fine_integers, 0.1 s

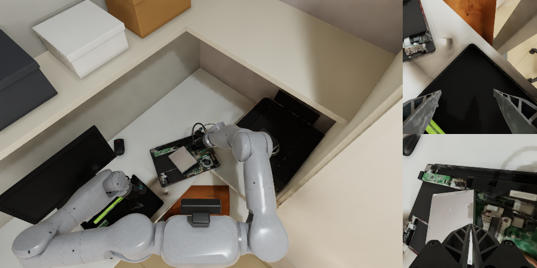R 491 40 80, 11 52 -85, 60 -71 -36, 0. L 225 281 86, 3 -30 -95, -100 -6 -1, 69. Camera -105 8 1260, 51 -1 -86, 0 -100 1
49133,3957,7961,-25031,-7998,-3798,0,22493,28074,8630,21305,-20041,3347,6878

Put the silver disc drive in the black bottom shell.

49128,3883,7959,-25049,-7981,-3797,0,27825,23939,8726,22862,-18382,3864,6834
